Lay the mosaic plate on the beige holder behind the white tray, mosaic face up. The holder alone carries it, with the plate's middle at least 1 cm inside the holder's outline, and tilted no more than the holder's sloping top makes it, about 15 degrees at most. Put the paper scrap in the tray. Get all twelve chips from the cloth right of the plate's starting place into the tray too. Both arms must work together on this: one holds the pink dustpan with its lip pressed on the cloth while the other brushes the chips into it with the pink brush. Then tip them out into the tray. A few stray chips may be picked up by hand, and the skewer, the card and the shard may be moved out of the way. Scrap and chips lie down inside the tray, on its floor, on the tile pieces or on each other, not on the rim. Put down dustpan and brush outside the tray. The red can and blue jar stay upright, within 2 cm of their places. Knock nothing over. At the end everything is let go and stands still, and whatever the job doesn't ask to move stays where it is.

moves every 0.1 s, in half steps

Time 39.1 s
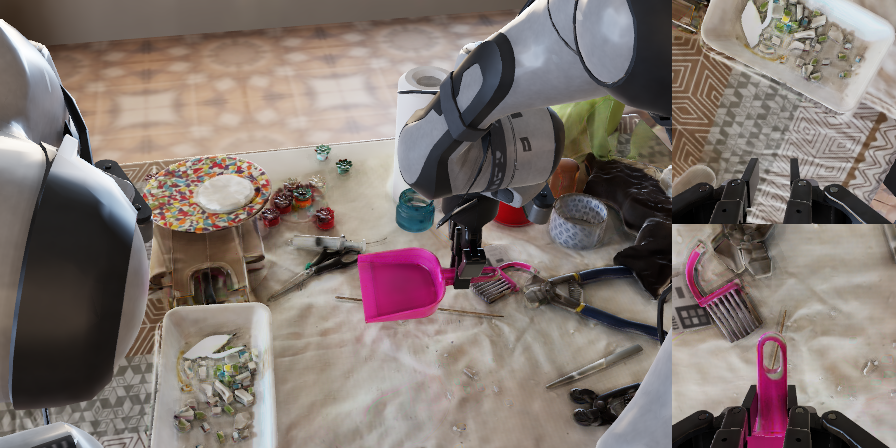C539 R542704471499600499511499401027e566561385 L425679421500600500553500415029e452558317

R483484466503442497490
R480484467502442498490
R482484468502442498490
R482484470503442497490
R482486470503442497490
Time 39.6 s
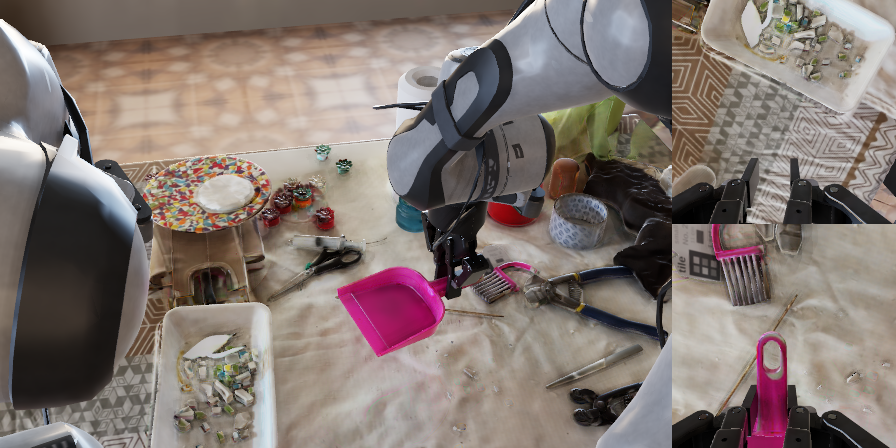C539 R537704466499600498545499411027e567560382 L425679421500600500553500415029e452558317

R480486469505442497490
R478488469504442499490
R478488469504442499490
R478488469504442499490
R478488471505442497490
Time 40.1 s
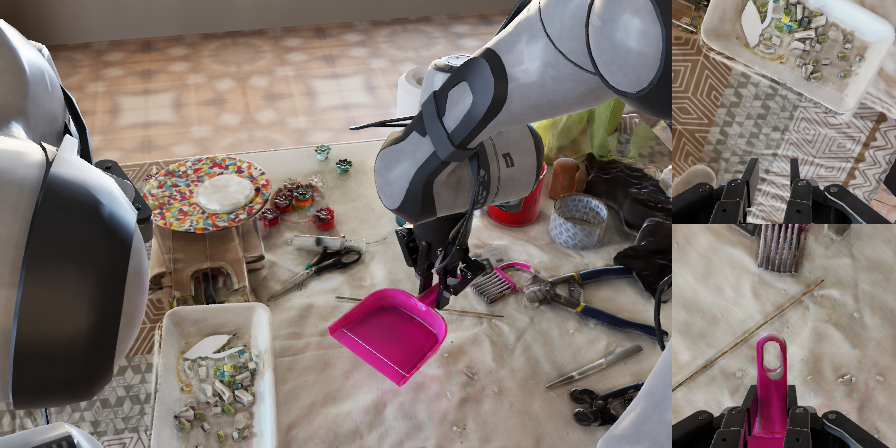C539 R532704461499600498573499432027e566560380 L425679421500600500553500415029e452558317

R478488471505442497490
R476488470505442497490
R476490470504442499490
R476490470504442499490
R477490473506442499490
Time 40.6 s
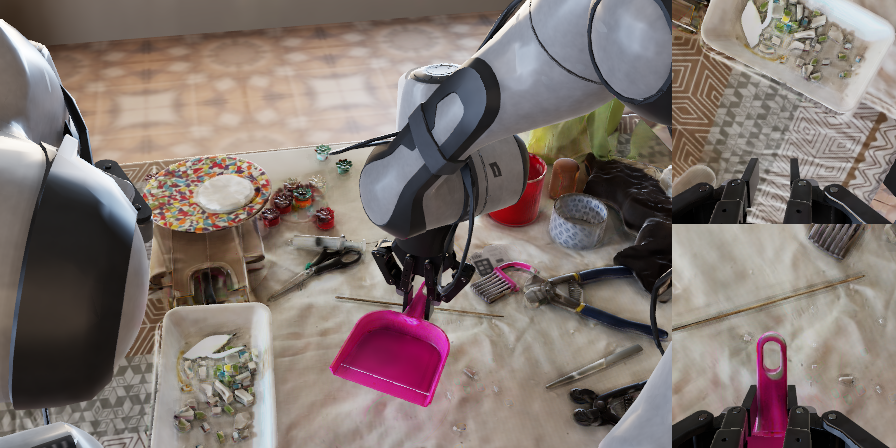C539 R526704455499600497592500462027e566559379 L425679421500600500553500415029e452558317

R475492472506442499490
R476492470506442499490
R474492470504442499490
R474492470504442499490
R471492471504442499490
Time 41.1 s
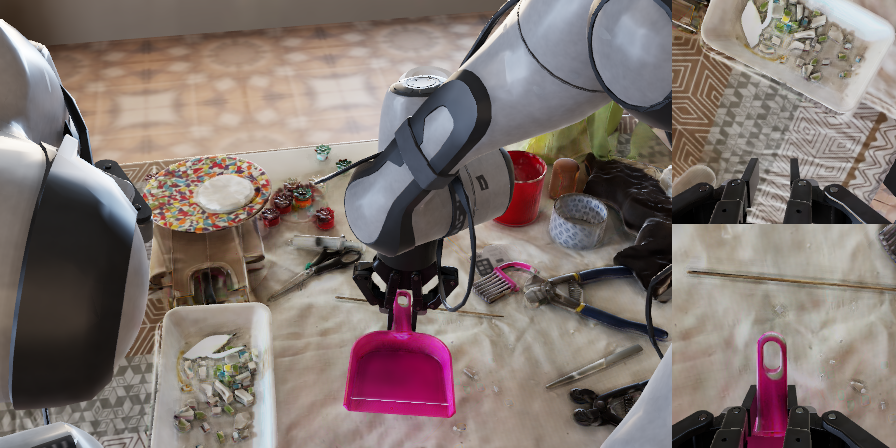C539 R520705450499600497600501496027e565559377 L425679421500600500553500415029e452558317

R471492471506442499490
R471492471506442499490
R472492469506442499490
R472494469507442497490
R469494471507442497490
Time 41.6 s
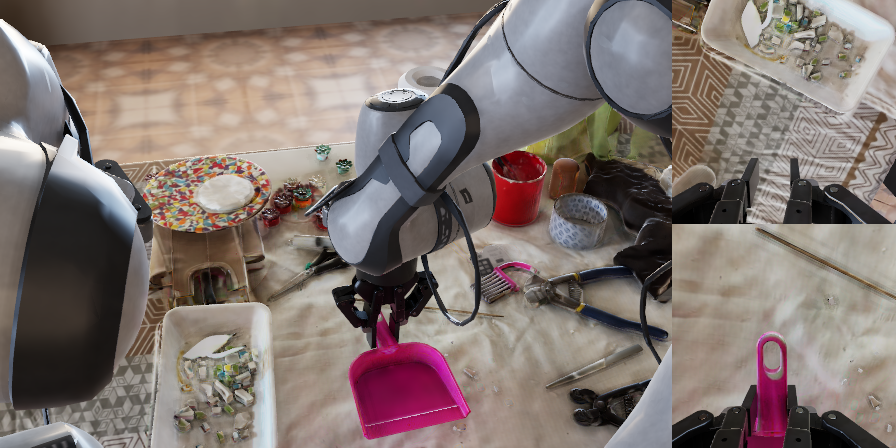C539 R513706444499600497595501531027e563559377 L425679421500600500553500415029e452558317

R469494471506440499490
R469494473506440499490
R469496473506442499490
R469498473506442499490
R469498473506442499490
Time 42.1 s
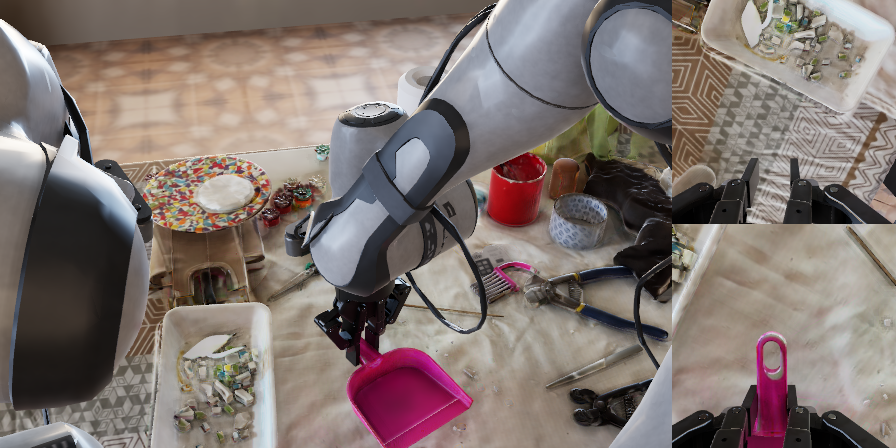C539 R506707438499600498578502563027e562559375 L425679421500600500553500415029e452558317

R469500473504442499490
R467502474504442499490
R466504476504442499490
R466508476504442499490
R468512479506444499490
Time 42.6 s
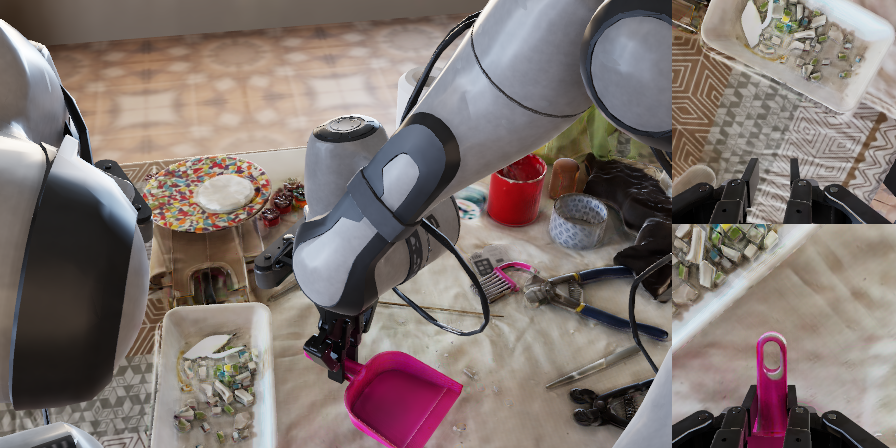C539 R500707431499600498552502586027e560559375 L425679421500600500553500415029e452558317

R469522483506448499490
R474528488504454499490
R483526494504466499490
R489528502504478499490
R492526509504484499490
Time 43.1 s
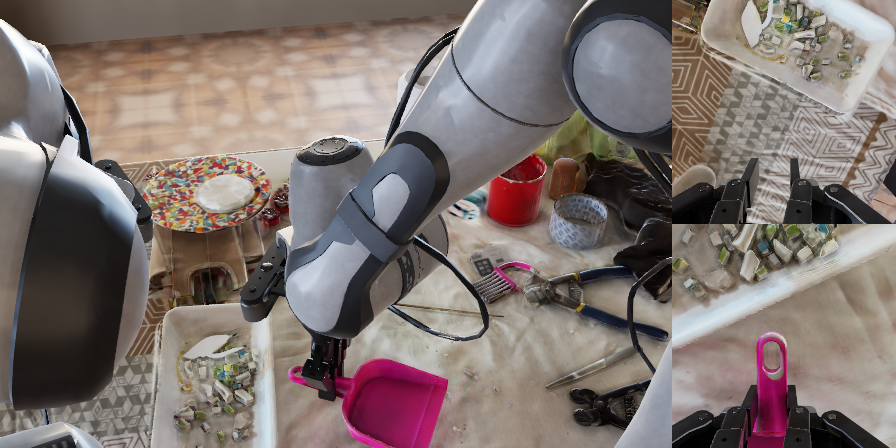C539 R497711428500600498532502595027e558560377 L425679421500600500553500415029e452558317

R492524509504488499490
R492524510504490499490
R492522510504490499490
R491522512504490499490
R491520512504492499490
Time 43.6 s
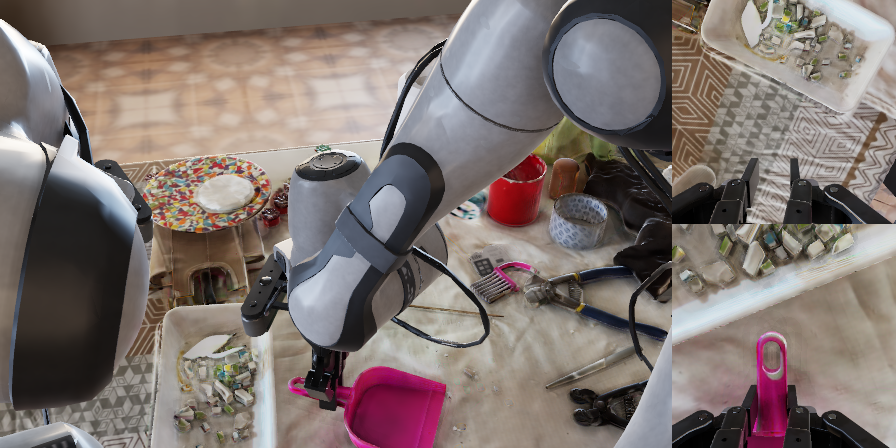C539 R497715427500600498527502596027e555562379 L425679421500600500553500415029e452558317

R491514512504494501490
R493508515504494501490
R493504515504496501490
R493500515504496499490
R493500515
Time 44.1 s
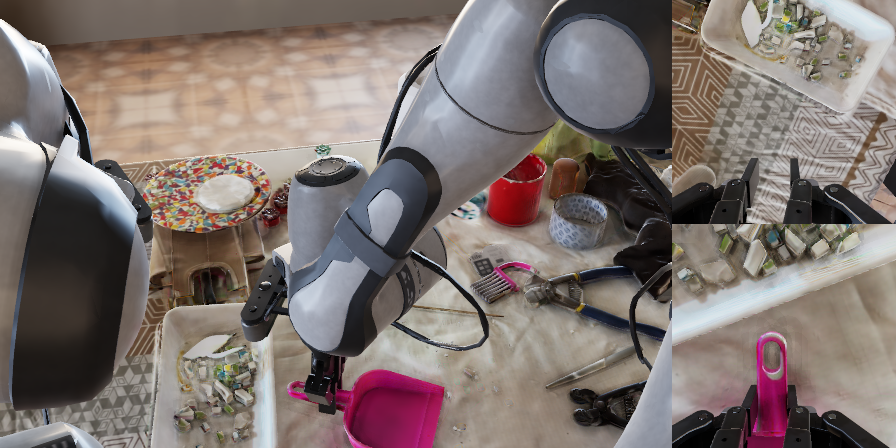C539 R497717428500600498526502597027e555563381 L425679421500600500553500415029e452558317

R495500513
R496502511
R498502508
R499502506
hold
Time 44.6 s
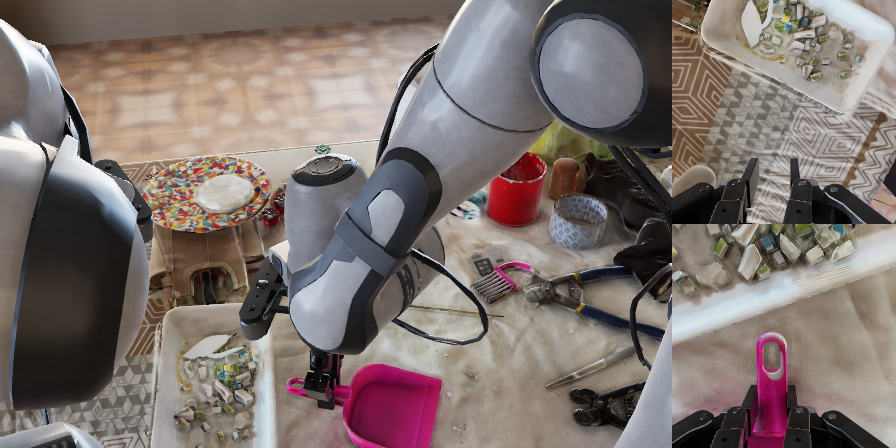C539 R496717429501600500524500597027e554563381 L425679421500600500553500415029e452558317

hold
hold
hold
hold
hold
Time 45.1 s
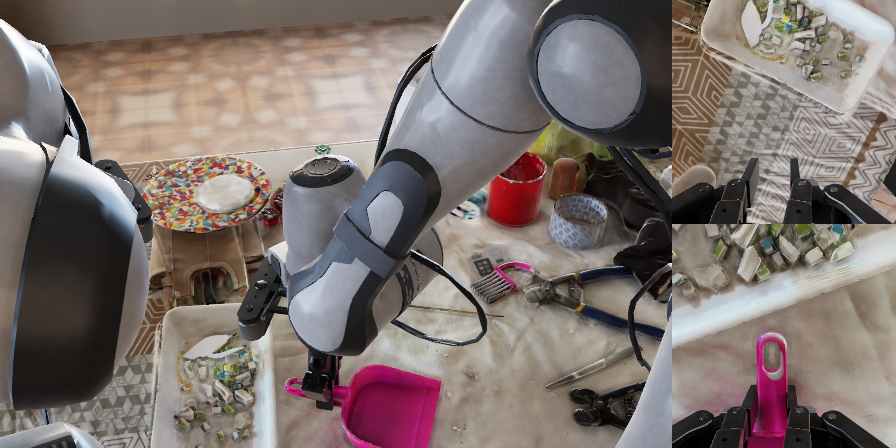C539 R496717429501600500525500597027e554563381 L425679421500600500553500415029e452558317

hold
R500498498500500500515 L500500500500500500492
R500498498500500500515 L500500500500500500492
R500498498500500500515 L500500500500500500494
R500498498500500500509
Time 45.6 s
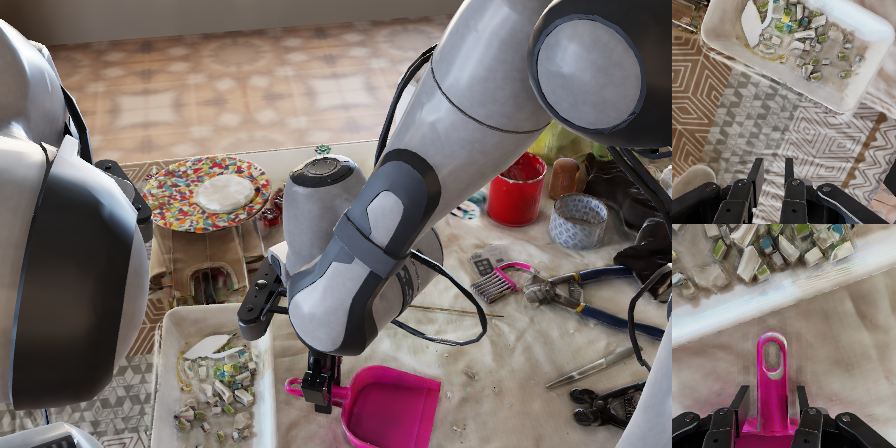C539 R496717429501600500525500597042e554563381 L425679421500600500553500415021e452558317

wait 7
R502468498
R502438498
R504436499
R516428491493506503500
R528428486486512507500
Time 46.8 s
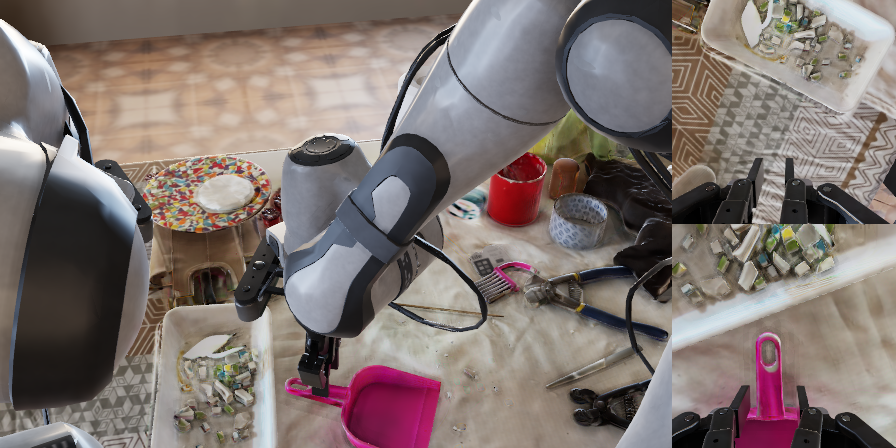C539 R495709431500600501527500596042e558560376 L425679421500600500553500415022e452558318

R541442482481516510500 L525504518500506500500
R551456482479518512500 L548506535500512500500
R555466481479518512500 L570510554500518500500
R545478481482512508500 L564508553500514498500
R543480483481512510500 L573510561499514496500
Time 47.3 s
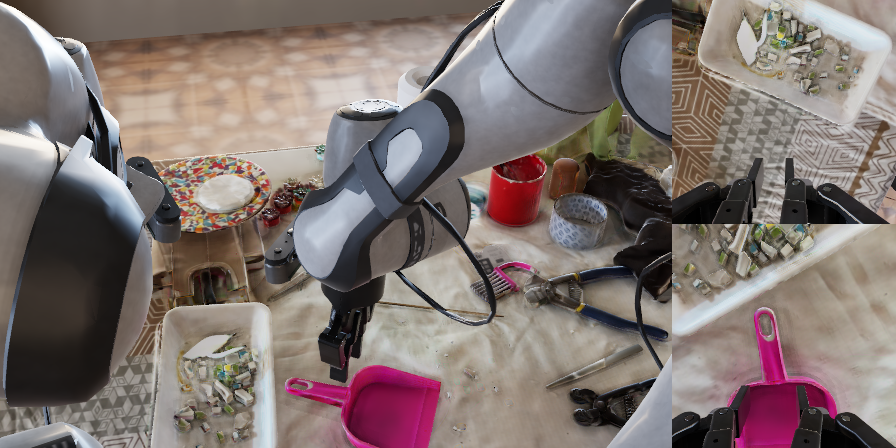C539 R502703430493599491539511592042e564557370 L433680425498600501547502412022e452558320

R541482480481514512500 L576512564497516495500
R545480481479516514500 L583514571497518495500
R538482484483512513500 L570514562497516495500
R538480484483514513500 L572516563497516495500
R538478484481516514500 L576516565497516495500
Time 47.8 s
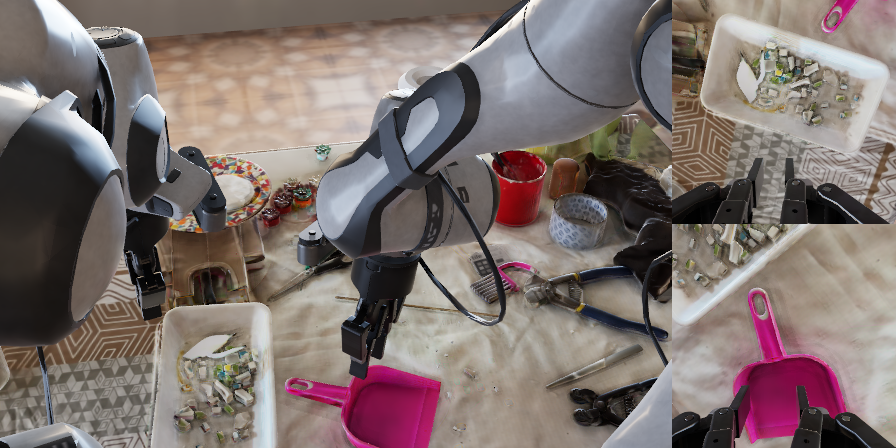C539 R509701429486598483548521585042e568556368 L444681434499600501538501408022e448557328

R543476481478518516500 L585516572499518496500
R534478485483514515500 L570514562499514496500
R534478485483514515500 L574514565497514495500
R534476483482516517500 L575516567497516495500
R537476481480518518500 L584518573497518495500
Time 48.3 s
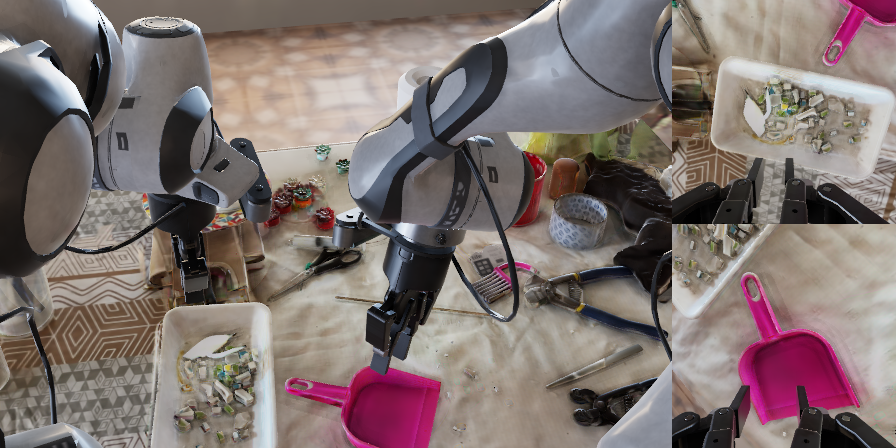C539 R516699428478594476557533576042e571556366 L456682442497600501528502404022e442556339

R530478484484514517500 L572516563497514493500
R532478484484514517500 L576520564497514493500
R530476484482516519500 L578522564497514493500
R534474483481518521500 L588524568497516495500
R525476487486514517500 L574522557497512495500
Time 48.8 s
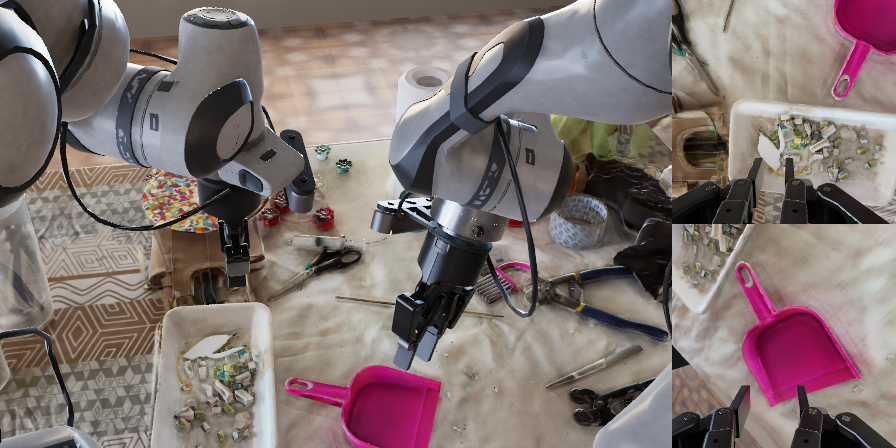C539 R522697426470590470562543566042e574555365 L467684450498600501519502402022e436558351

R527476487486516517500 L576526555497512495500
R526474485484518519500 L576530553495514495500
R530472484481520521500 L584534557495516497500
R523476489486516519500 L566530547495510497500
R524476491486516519500 L566536545492510498500
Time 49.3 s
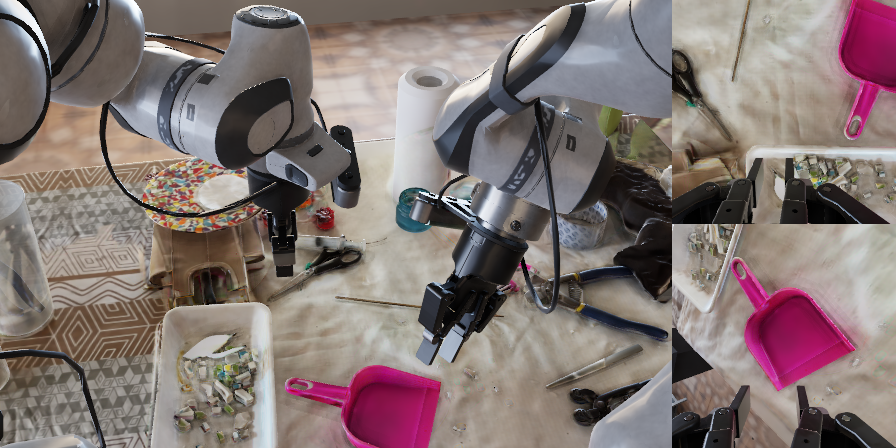C539 R529694425460585465567553552042e577555365 L483687458501600503509503400022e431563365

R525474489486518519500 L564540546494510501500
R529472488483520521500 L573544549493512503500
R521474490488516520500 L559540541493510503500
R522474492488518520500 L561546540493510503500
R522472492487520522500 L563550540493510505500
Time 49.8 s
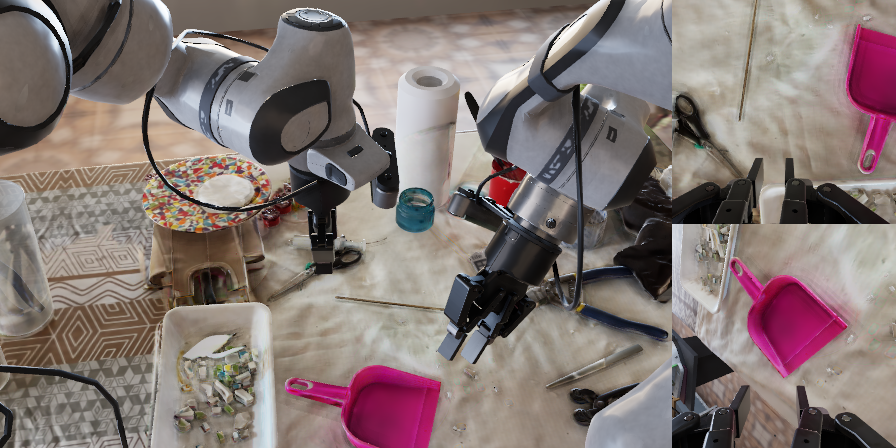C539 R535692424451578462569562538042e579555365 L496690463502600502501502400022e432569375

R526470491485522521500 L570556544495512505500
R520474494489518520500 L556550537495508505500
R522474494488518520500 L560556535495508505500
R522472494487520522500 L559558537494508507500
R526472495485524521500 L569562541494510507500
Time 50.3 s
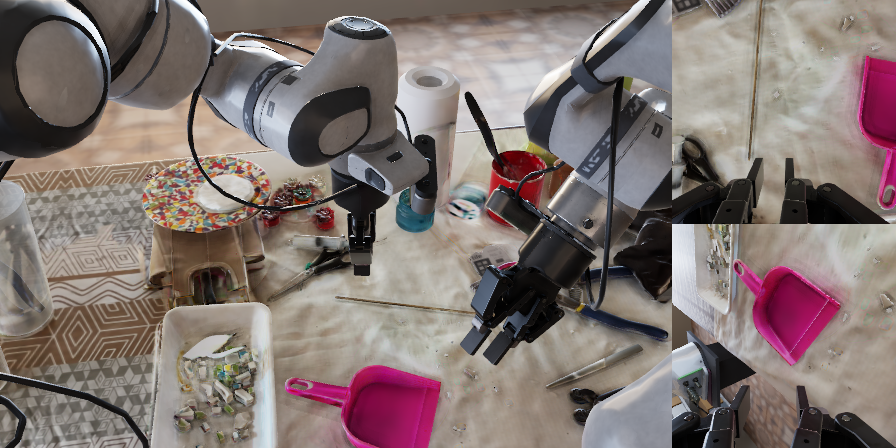C539 R542689423441571462568569524042e582555365 L509695467503600502493502400022e436577385

R519476498488520520500 L556556537494508507500
R523478499488522520500 L557562537496508507500
R525476499486522519500 L559568539496510507500
R529476500483524521500 L563572540496510507500
R531478500481526521500 L560586535496508507500
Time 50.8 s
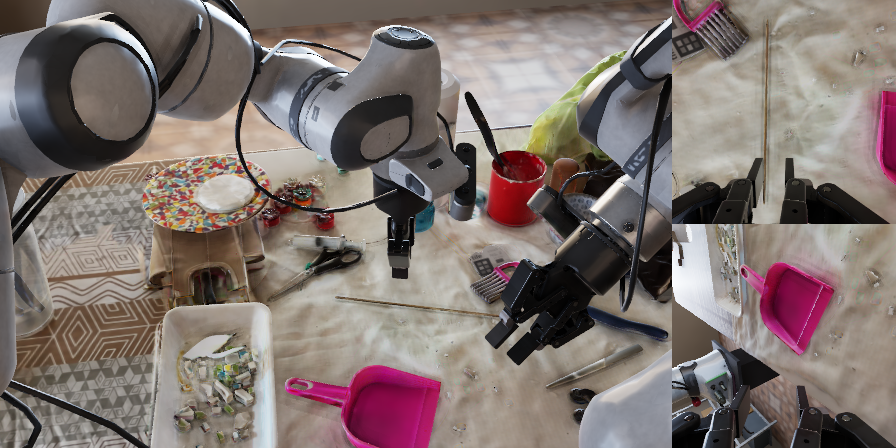C539 R548686421431563464565576509042e584555365 L523700471504600501487502401022e442586392

R528480504482526519500 L546596532496508509500
R521482509486520515500 L529592527496506509500
R512484511489516514500 L513590523496502509500
R506486511491512512500 L502582521498502510500
R503486513492512510500 L494574519498500510500
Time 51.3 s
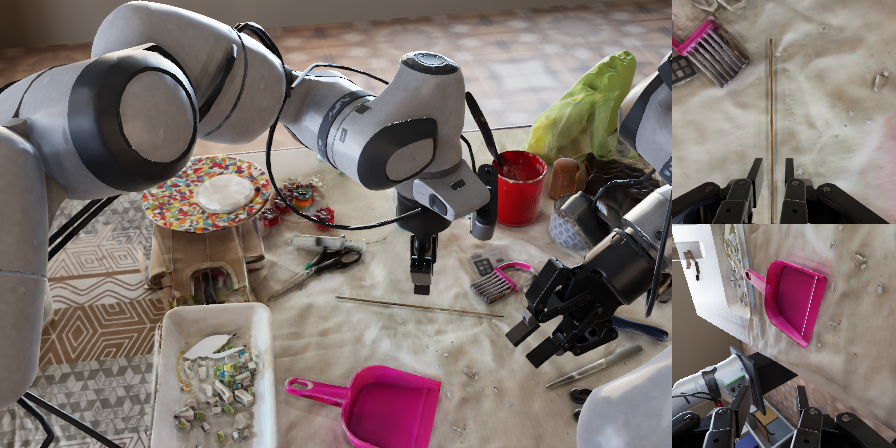C539 R553684420425557466561579498042e586556366 L530710473504600500484500401022e448595397

R503486515494510511500 L492568517500500510500
R501488516496508509500 L493558515500500508500
R501488516496508509500 L493556513500500508500
R501488516496508509500 L493554513500500508500
R501488516496508509500 L491556512502500509500
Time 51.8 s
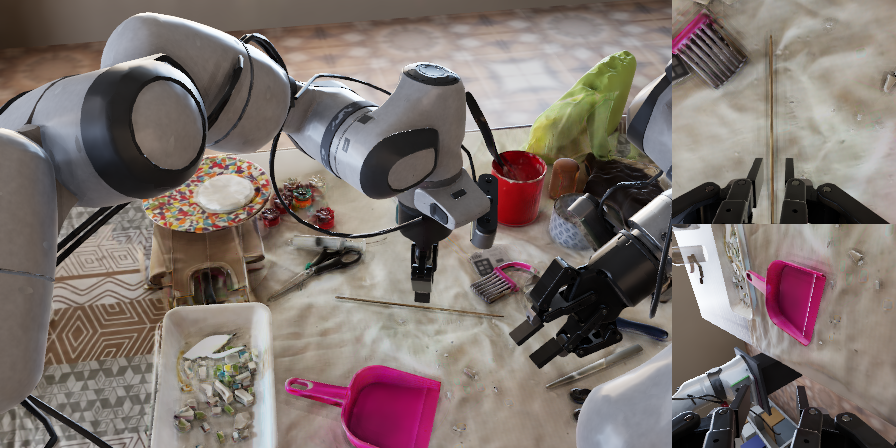C539 R553684420423555467560580494042e586556366 L530714474504600499484499401022e449598399

R501488516496506507500 L491558512502500509500
R499488516498506508500 L491558512502500509500
R497488516498506508500 L493552513503500507500
R497490516498506508500 L493548513503500507500
R497490516498506508500 L493544513503500507500
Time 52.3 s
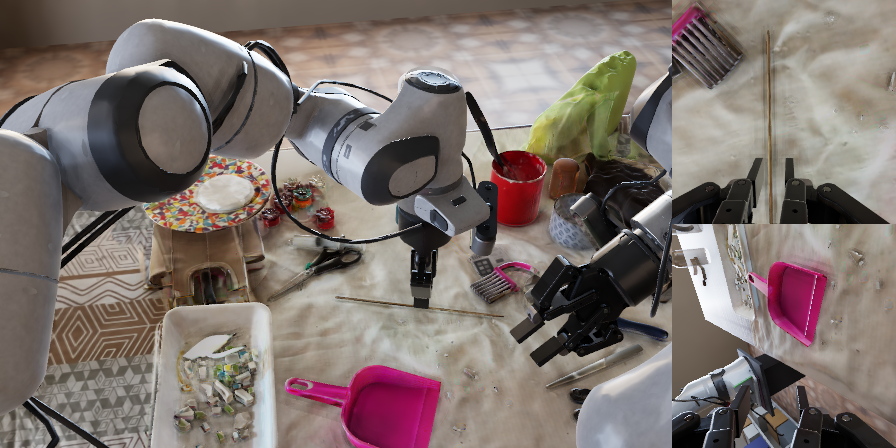C539 R553683420422554468559581493042e586556367 L530717473503600498484499401022e449599399

R499492514499504506500 L493540513503500507500
R500496510 L493540513503500507500
R499498504 L493540513503500507500
L496536509
L499526506
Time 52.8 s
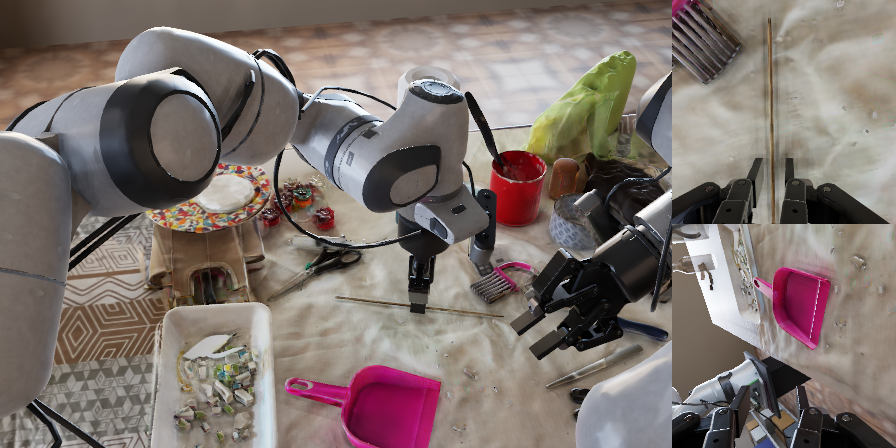C539 R554683422421552469557582491042e586556369 L529721474500600499483499401022e451601400

L501514504
L499502504
hold
hold
hold
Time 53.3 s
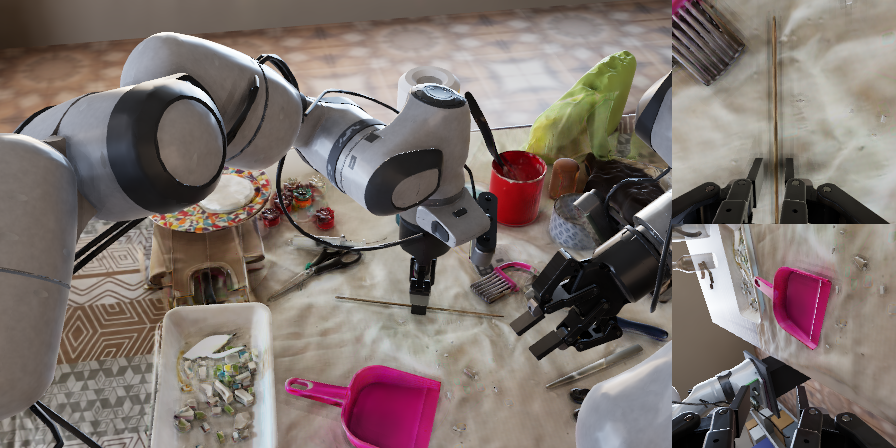C539 R553683422421552468557582492042e586556369 L529722475500600500484500401022e452603401

hold
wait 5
L497500497500500500478
L497500497500500500478
L497500497500500500480
L499500496498500500489
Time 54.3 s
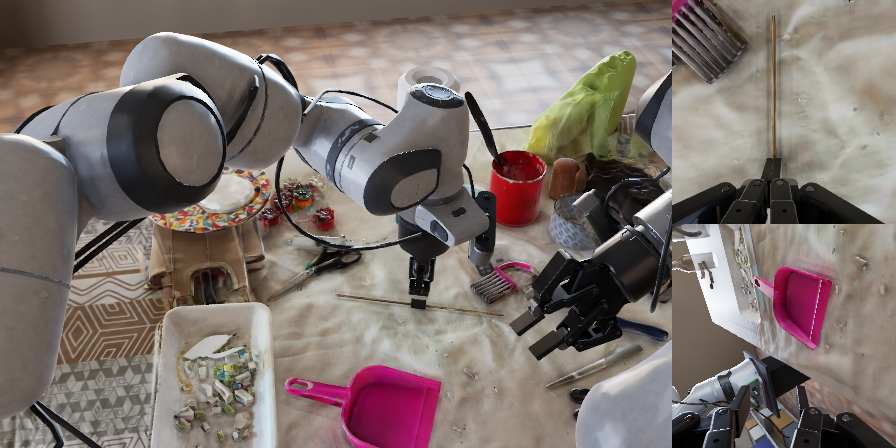C539 R553683422421552468557582492042e586556369 L529722476500600500484500401002e452603401

L499500494
L499500494
L499500494
L499500494
L499500494
L499500494
L499500494
L499478494
L499458496
L497450516498490500498
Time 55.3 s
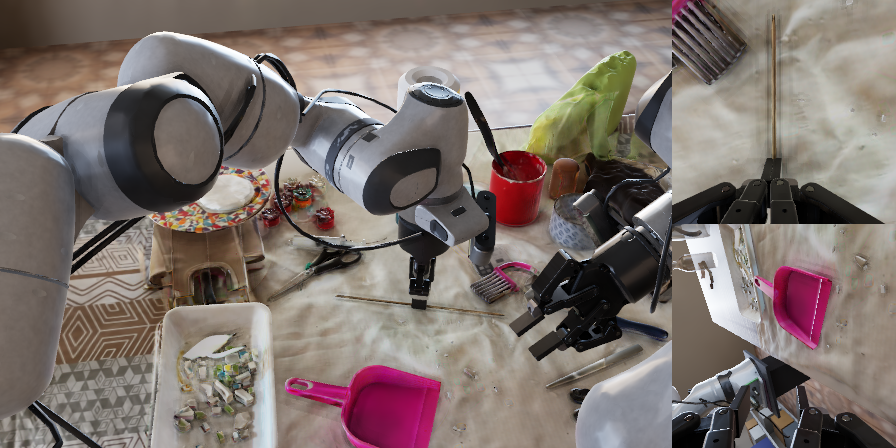C539 R553683421421552468557582492042e586556368 L529721476501600500484500401002e451603401

L492442537500482502498
L488450565500472502498
L489460588500464502498
L495474579500468502498
L503488582500468500498
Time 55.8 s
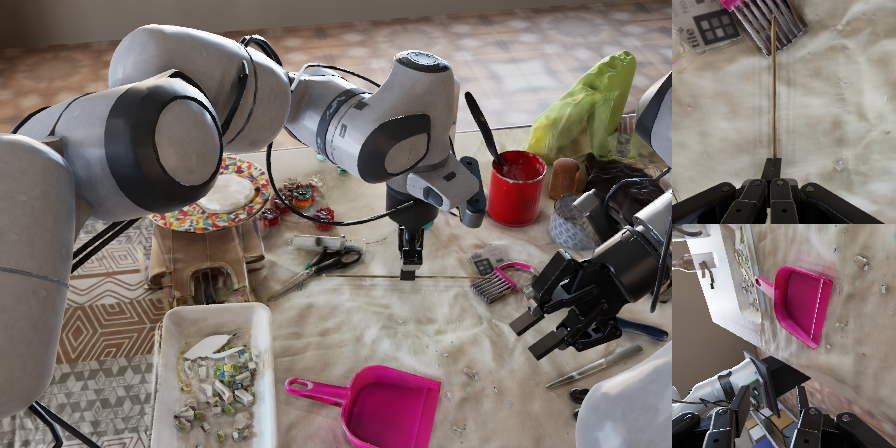C539 R553682421421552468557582492042e586556368 L525715484500600500498500400002e451603401

L510498576500470500498
L513500574500470500498
L516498559500478500498
L516502550500482500498
L515506542500486500498
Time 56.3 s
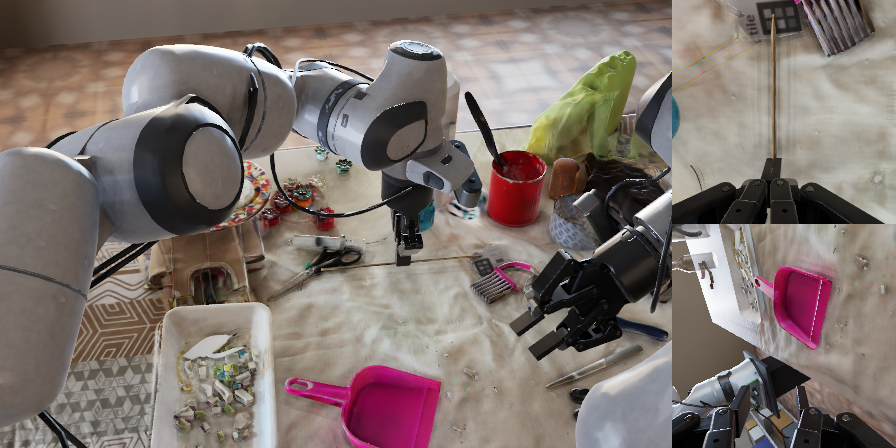C539 R553682421421552469557582492042e586556368 L524717494500600499514499401002e454612403

L514508540500486500498
L514504532500490500498
L513504525500492500498
L514504519
L513504515
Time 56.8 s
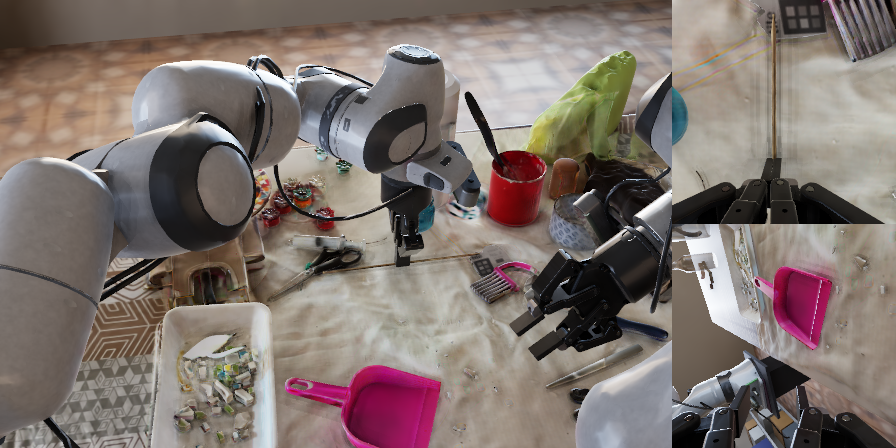C539 R553683421421552469557582492042e586556368 L524720497501600499518499402002e456617404

L514506513
L512506513
L512500513
L512496513
L512496513
L512496513
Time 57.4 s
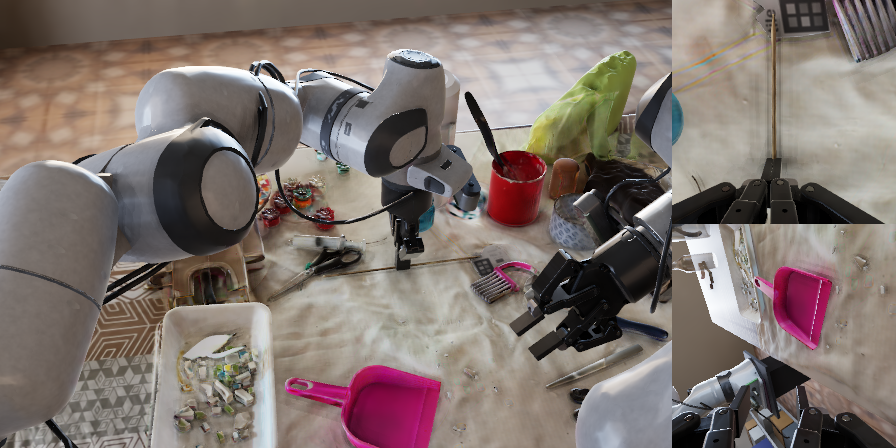C539 R553683421421552469557582492042e586556368 L524722497501600499518499402002e457618404

L512496513
L510496512
L508496512
L504496509
L501496506
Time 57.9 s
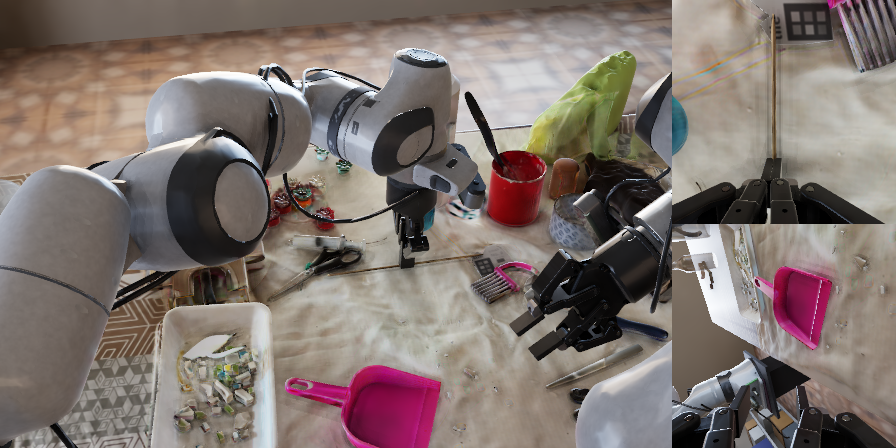C539 R553683421421552469557582492042e586556368 L526722498500600499519499402002e459620404

L497496503
L498496502
L496496501
L496496499
L498496500
L498496500
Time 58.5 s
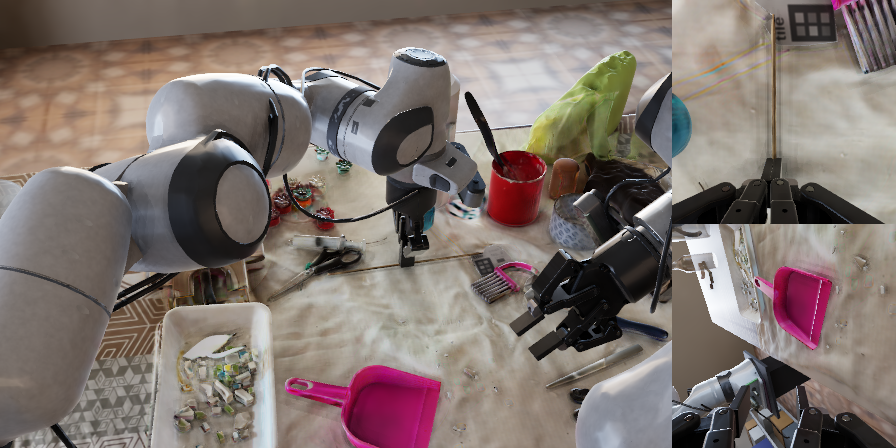C539 R553683421421552469557582492042e586556368 L526722499500600500520499402002e459621404

L498496500
L498496500
L498496500
L498496498
L498498498500502500540
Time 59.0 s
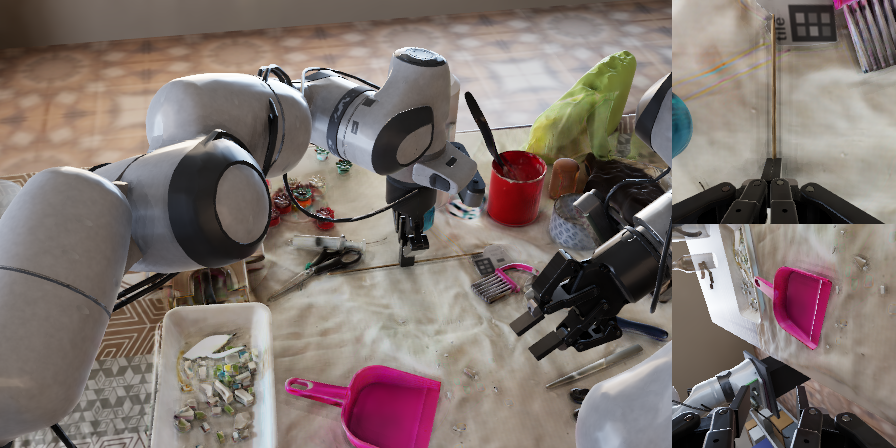C539 R553683421421552469557582492042e586556368 L526722499500600500520500402003e459621404

L498498498500502500540
L498498498500502502540
L498498498500502502540
L498498498500502500540
L498496500500502500536
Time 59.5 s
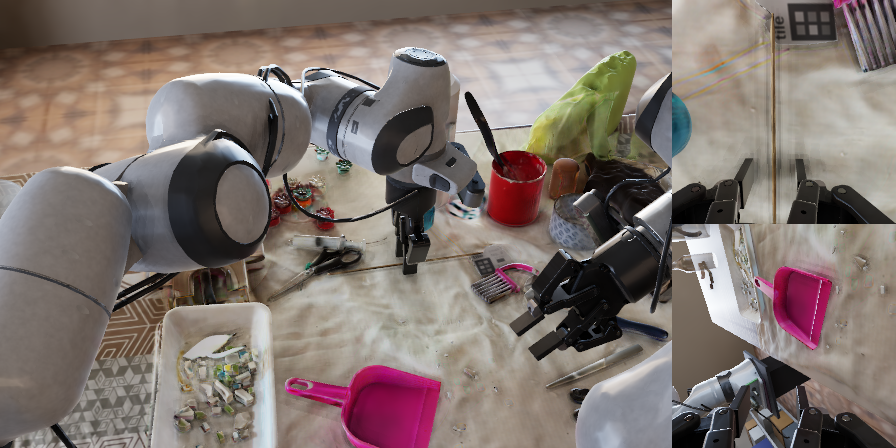C539 R553683421421552469557582492042e586556368 L526722498500600499520499402043e459621404

L498496500500502500527
L498498500500500500519
L498498498500500500510
hold
hold
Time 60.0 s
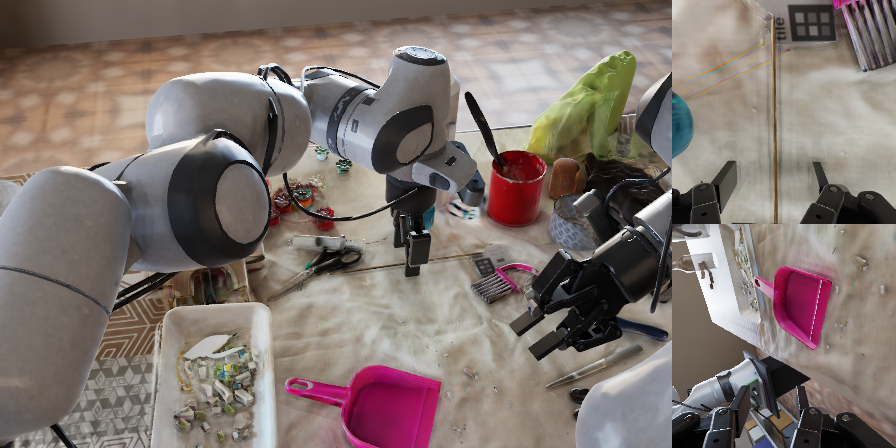C539 R553683421421552469557582492042e586556368 L526721499500600500519500402066e459621404

hold
hold
hold
hold
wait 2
L510468502
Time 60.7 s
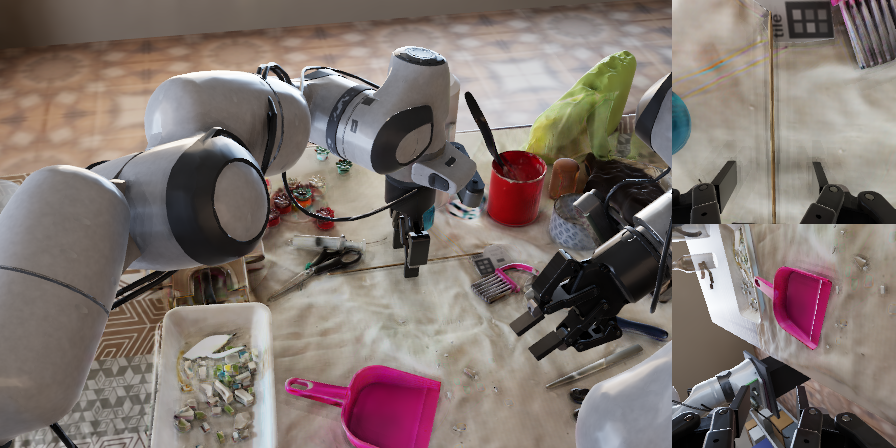C539 R553683421421552469557582492042e586556368 L525721498500600499519499402066e459620404

L518436502
L538422496503494495500
L556420488504488491500
L573446475506480483500
L584474463507472479500
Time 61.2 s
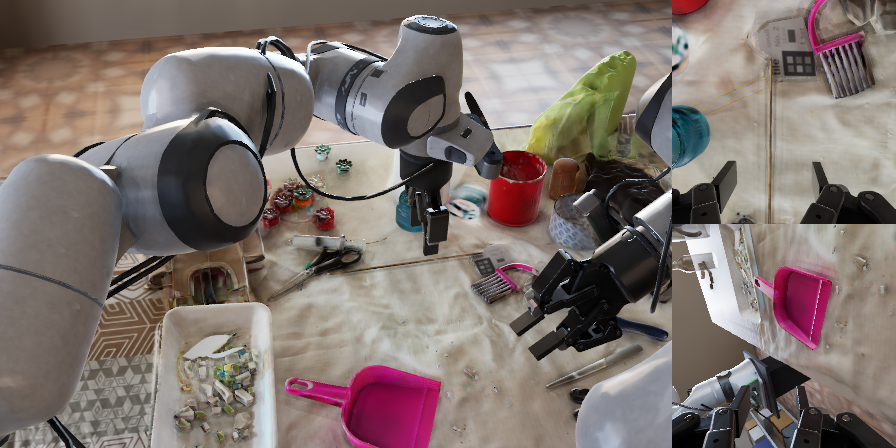C539 R553683421421552469557582492042e586556368 L534709497506600502523500403066e459614402

L577496465509474479500
L579506464509470475500
L577506467509470475500
L572500469509470475500
L550496478508478481500
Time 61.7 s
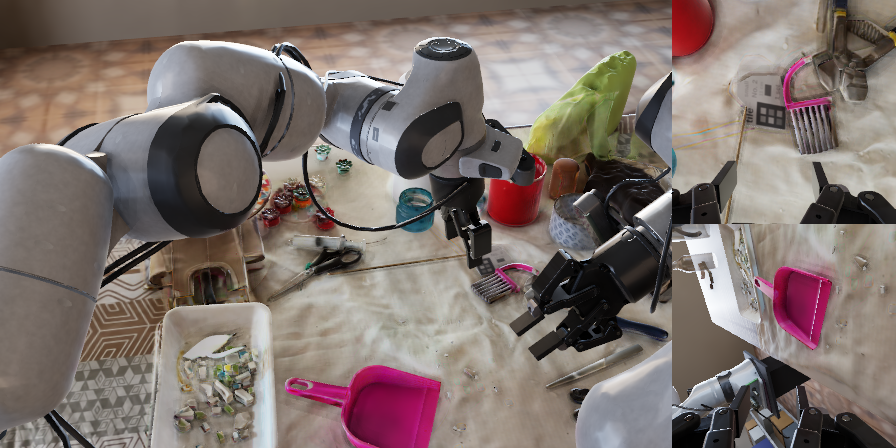C539 R553683421421552469557582492042e586556368 L548709490518598508537501407066e459608400

L543494483508480483500
L540492486505482485500
L539492490505482485500
L537494492505484487500
L534494495504486489500
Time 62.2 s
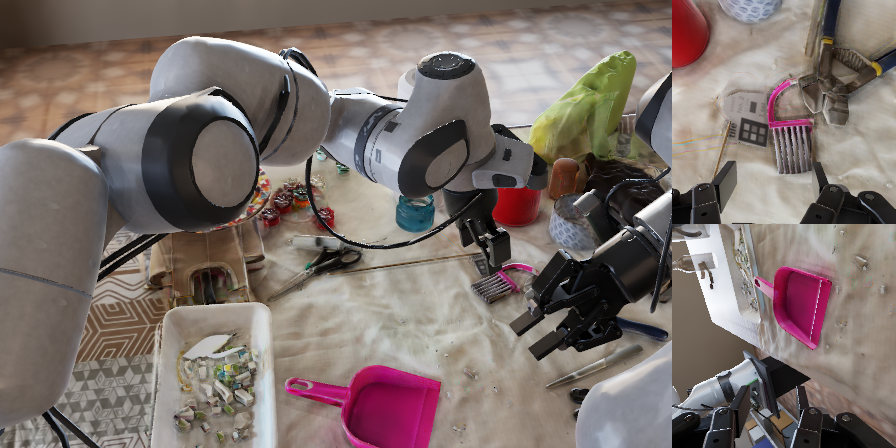C539 R553683421421552469557582492042e586556368 L553709487525596512543500410066e459605399

L532494495504486489500
L531494497504488491500
L533494497506488491500
L533492497506488491500
L529492500506490491500
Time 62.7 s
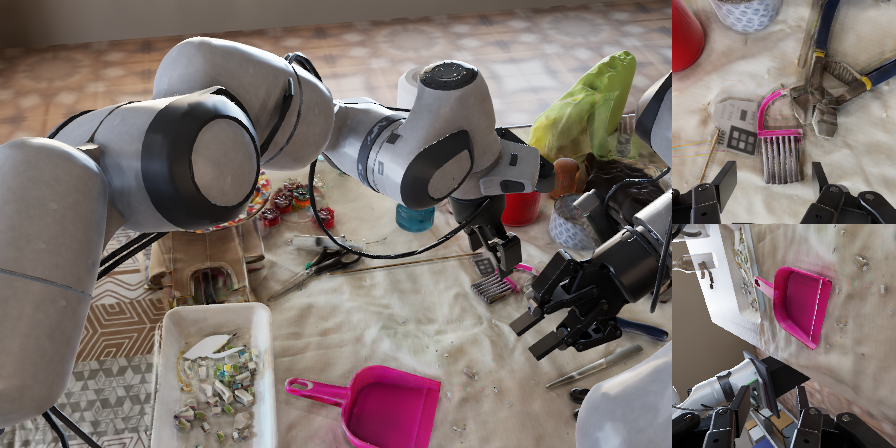C539 R553683421421552469557582492042e586556368 L556709485528595514547499412066e459604399

L522494505505490495500
L515494507505492497500
L512494511505492497500
L512494511505494497500
L514494511505494497500
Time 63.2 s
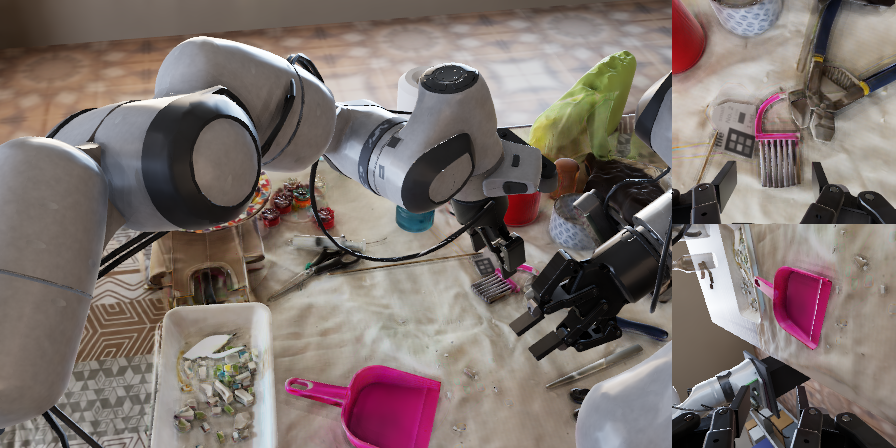C539 R553683421421552469557582492042e586556368 L558709485529595515549499413066e459604398

L513496507503496497500
L509496504
L505498503
L501500504
hold
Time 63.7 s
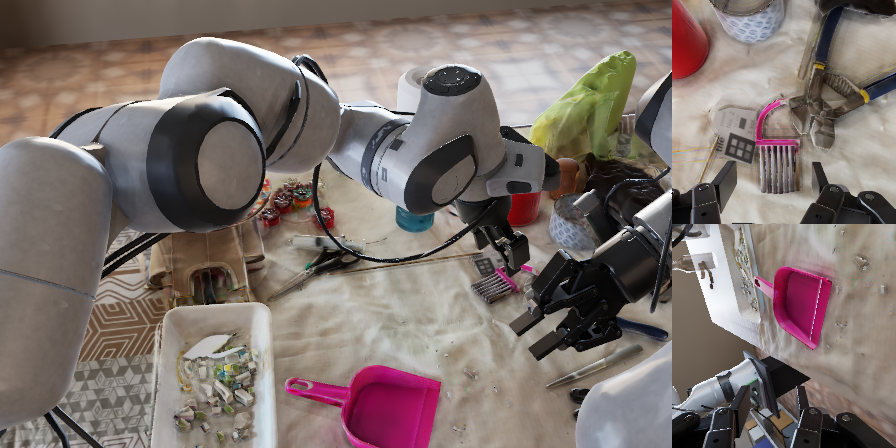C539 R553683421421552469557582492042e586556368 L559708486530594517550500413066e460604398

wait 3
L509514504
L517530506
L523544509
L528552512
L526546514
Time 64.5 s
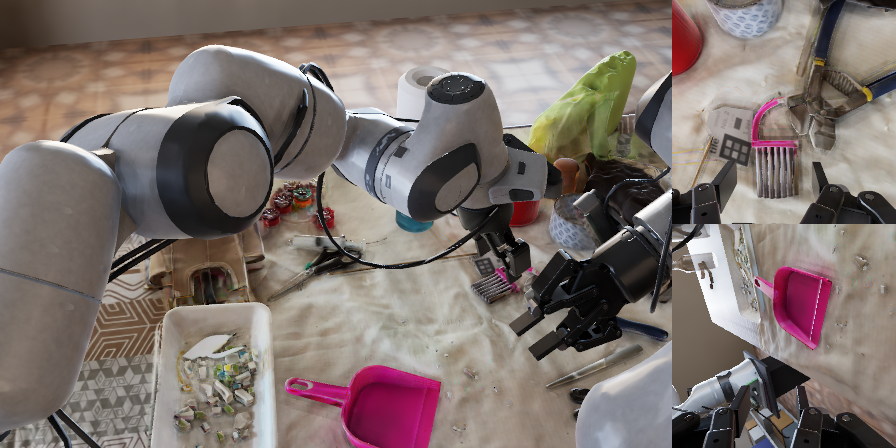C539 R553683421421552469557582492042e586556368 L560712485529594516550500413066e462606398

L525542516
L521538517
L519534518
L517528516
L515526516
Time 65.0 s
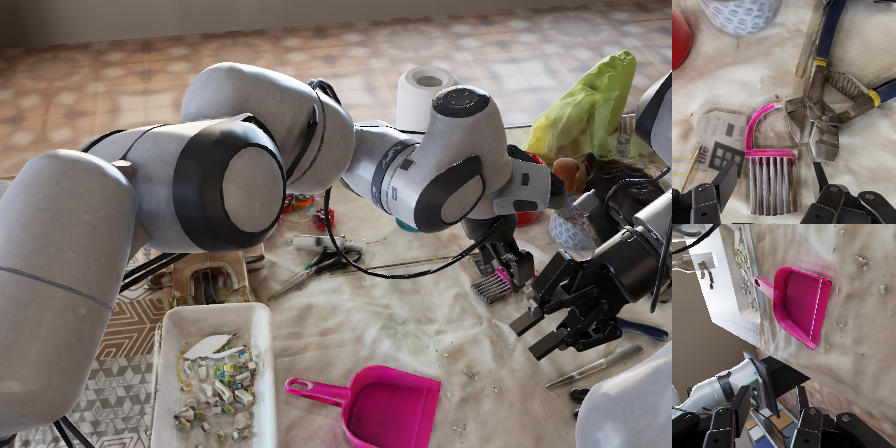C539 R553683421421552469557582492042e586556368 L562717486529594516550499413066e464610399

L515526516
L515528516
L515532514
L514528513
L512522513
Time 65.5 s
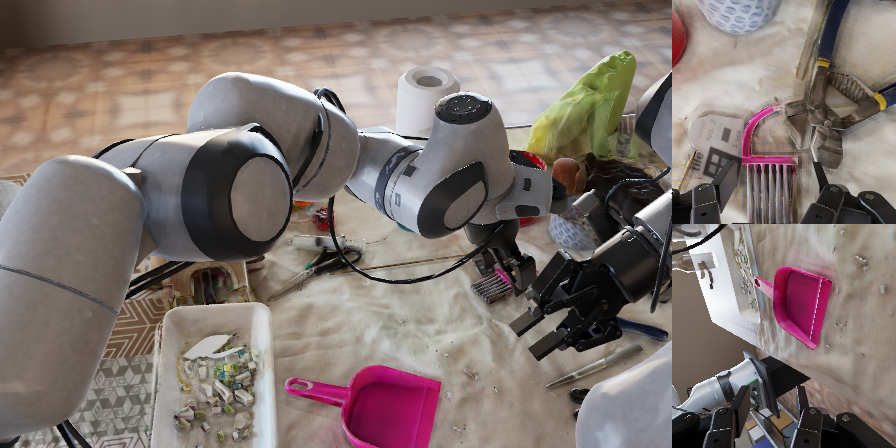C539 R553683421421552469557582492042e586556368 L563719487529594516550499414066e465613399

L510518512
L508514512
L506512510
L507512508
L505510505
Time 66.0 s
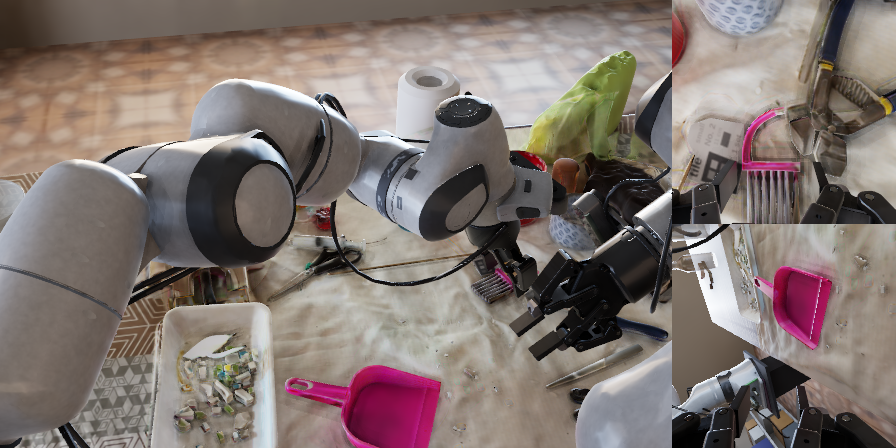C539 R553683421421552469557582492042e586556368 L564721488530594517551499414066e466615400

L503506505
hold
hold
hold
L499498496
